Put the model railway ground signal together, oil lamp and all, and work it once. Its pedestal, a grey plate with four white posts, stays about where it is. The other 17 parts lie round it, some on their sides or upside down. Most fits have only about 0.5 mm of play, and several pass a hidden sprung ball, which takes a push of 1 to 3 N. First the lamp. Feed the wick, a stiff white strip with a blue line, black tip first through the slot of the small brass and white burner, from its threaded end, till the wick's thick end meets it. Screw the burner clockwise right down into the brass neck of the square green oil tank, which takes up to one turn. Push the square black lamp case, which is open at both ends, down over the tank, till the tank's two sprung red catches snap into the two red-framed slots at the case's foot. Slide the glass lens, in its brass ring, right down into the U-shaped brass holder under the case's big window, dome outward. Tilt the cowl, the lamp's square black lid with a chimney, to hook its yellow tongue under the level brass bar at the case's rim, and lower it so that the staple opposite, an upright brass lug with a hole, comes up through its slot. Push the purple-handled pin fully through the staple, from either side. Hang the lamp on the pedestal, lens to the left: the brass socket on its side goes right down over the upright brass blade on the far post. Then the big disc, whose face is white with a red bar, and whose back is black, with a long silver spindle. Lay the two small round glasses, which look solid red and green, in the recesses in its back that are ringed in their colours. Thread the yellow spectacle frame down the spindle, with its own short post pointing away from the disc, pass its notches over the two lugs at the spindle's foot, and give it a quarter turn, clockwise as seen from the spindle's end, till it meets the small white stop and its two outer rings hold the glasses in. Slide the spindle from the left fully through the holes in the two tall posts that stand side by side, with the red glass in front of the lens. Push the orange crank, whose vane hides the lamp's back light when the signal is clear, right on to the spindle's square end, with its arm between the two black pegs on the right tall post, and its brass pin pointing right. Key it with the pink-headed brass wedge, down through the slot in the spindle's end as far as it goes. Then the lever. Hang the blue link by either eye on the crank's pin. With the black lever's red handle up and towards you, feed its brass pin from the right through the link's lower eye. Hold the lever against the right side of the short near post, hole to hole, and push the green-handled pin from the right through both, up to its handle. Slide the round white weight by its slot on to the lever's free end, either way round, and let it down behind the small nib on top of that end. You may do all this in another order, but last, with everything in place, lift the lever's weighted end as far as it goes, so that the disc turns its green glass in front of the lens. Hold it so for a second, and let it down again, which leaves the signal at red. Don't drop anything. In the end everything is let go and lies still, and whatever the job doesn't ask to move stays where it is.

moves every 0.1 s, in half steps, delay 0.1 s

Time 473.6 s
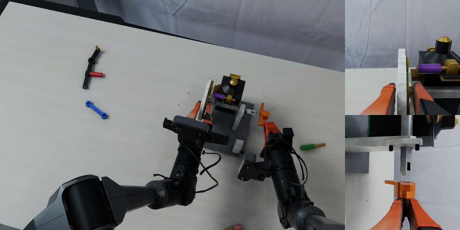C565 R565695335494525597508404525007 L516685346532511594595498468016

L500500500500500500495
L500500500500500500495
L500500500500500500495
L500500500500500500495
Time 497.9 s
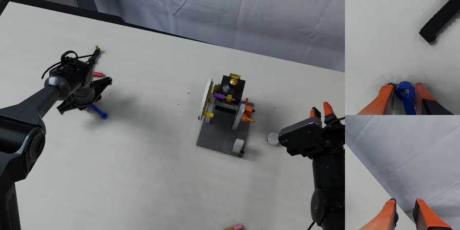C565 R583662329519526595567426507020 L432721363493599512580498560018

L500500500500500500483
L500498500500500500483
L500498500500500500483
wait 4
R483502504502498510500 L500486500
R465504508505498519500 L500472500
R439506511508496531500 L504456499
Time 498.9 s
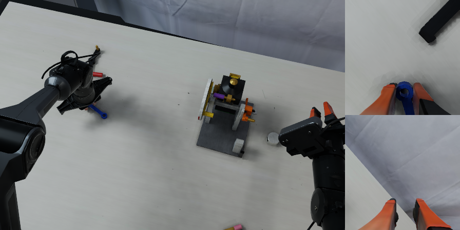C565 R582662330518526595569428507020 L432721363493599512580499560018

R423510513510496541500 L506440501501500498490
R418516510509498547500 L527432491502498489490
R417522508508498550500 L548430484500496484490
R425528504503500547500 L570442473496494476490
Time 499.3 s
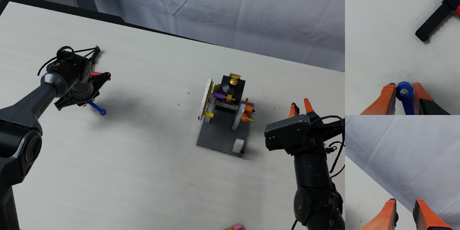C565 R566661332509523597585448504020 L435712362496599512579495561018

R430528500503500545500 L584454463493494473490
R446528499500500535500 L580466466494494475490
R452528495500500533500 L582470464493494473490
R452528495497500532500 L585472461493492471490
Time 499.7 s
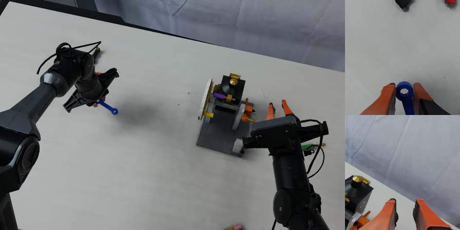C565 R556663332504522598594466504020 L446708357509599510576487564018

R449528494498500533500 L590474456492490469490
R464526496497502523500 L568480465494492477490
R464526494497502523500 L567482463492492477490
R459528491496502526500 L573480462492490475490
